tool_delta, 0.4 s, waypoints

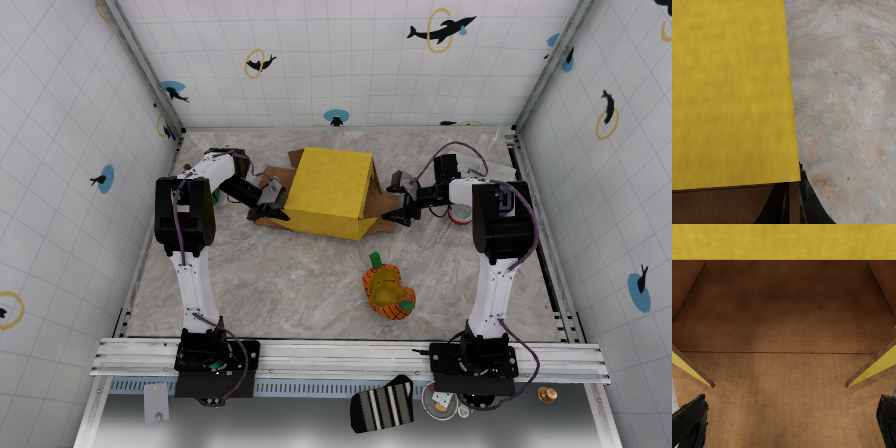R 122 891 582, -86 48 17, 20 1 98, 91. L -167 867 527, 74 64 -21, -27 0 -96, 3. Camera 946, -3 87 50, 100 3 0

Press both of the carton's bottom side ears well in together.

R500501501501500500501 L500500500500500500497
